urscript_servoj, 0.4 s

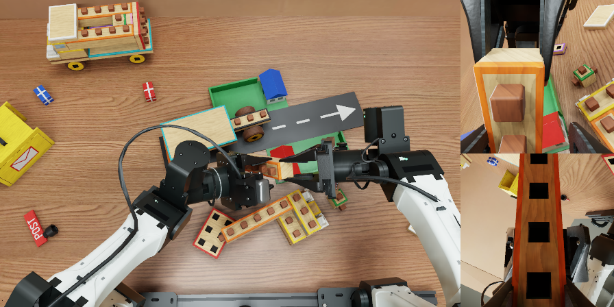R joints 5 77 51 -40 -68 87, 245 -72 215, 8 94 -34, -88 -10 -47, 31. L joints -33 77 33 18 38 46, 248 -38 181, 26 -91 -33, -88 -8 -47, 52. Camera 31 40 899, 34 -1 -94, -2 -100 0
servoj([0.0956, 1.3378, 0.8829, -0.7033, -1.1806, 1.5109]) # right
rq_move(170) # right
servoj([-0.5729, 1.3438, 0.5796, 0.3198, 0.6677, 0.7991]) # left
rq_move(113) # left

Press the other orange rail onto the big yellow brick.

servoj([0.0956, 1.3378, 0.8811, -0.7055, -1.1749, 1.5107]) # right
rq_move(255) # right
servoj([-0.5908, 1.3745, 0.6169, 0.3306, 0.6342, 0.7747]) # left
rq_move(114) # left
